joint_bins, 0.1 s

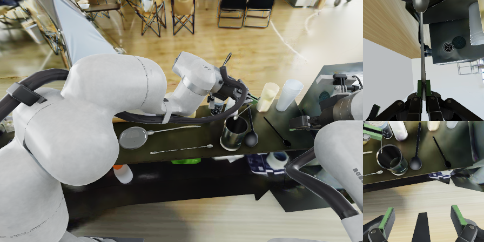R joints -4 -62 -8 -161 -4 126 -5, 346 -365 392, 46 -1 -89, -1 -100 0, 91. L joints -22 23 -18 -99 -71 135 -68, 525 -258 326, -6 -87 -48, 99 -10 6, 8. Camera -5 -6 868, 61 4 -79, 4 -100 -2

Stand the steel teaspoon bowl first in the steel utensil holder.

128 128 128 128 128 128 128 255 128 131 128 127 125 130 134 1
